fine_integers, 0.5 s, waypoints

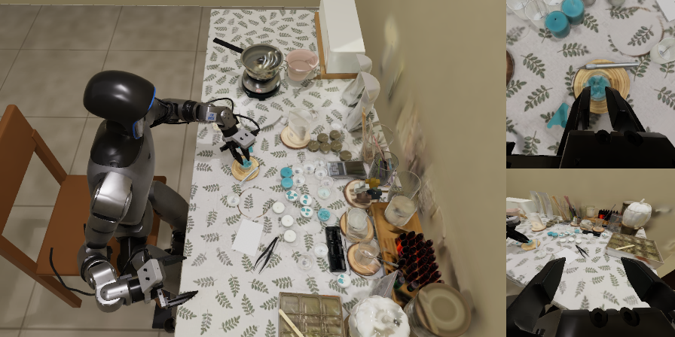R 164 -271 195, 89 38 -26, 40 -92 0, 82. L 282 165 33, 40 -41 -82, -71 -71 1, 21. Camera 315 -579 1101, 0 55 -83, 100 1 0
16357,-27144,19506,-22664,-4653,-17343,8179,28154,16535,3266,25755,-10612,8042,2054

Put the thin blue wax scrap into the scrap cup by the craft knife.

16358,-27143,19513,-22665,-4659,-17346,8180,28066,17039,3218,26007,-10497,7931,2166
